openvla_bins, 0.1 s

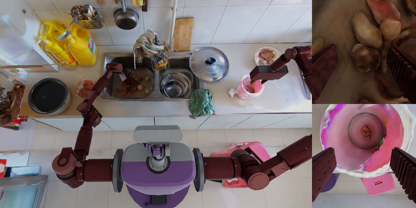R 622 -135 1132, 1 32 95, 100 -2 0, 58. L -214 -227 1540, 36 9 93, 50 82 -28, 52. Camera 1221, -1 -32 -95

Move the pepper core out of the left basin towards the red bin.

128 128 128 128 128 128 159 128 127 128 128 128 128 143
